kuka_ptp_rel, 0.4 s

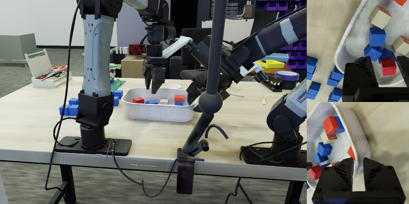R joints 64 59 27 -20 24 94, 193 -28 58, 62 32 -72, -40 -66 -64, 17. L joints -27 99 81 -74 -2 37, 274 118 92, -2 5 -100, -90 -44 0, 46. Camera -547 22 349, 93 10 -36, 11 -99 0

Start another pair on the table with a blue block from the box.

R: GRIP(15.8)
L: PTP_REL {A1 0.96, A2 1.33, A3 -2.03, A4 2.26, A5 0.42, A6 0.30}
L: GRIP(45.3)
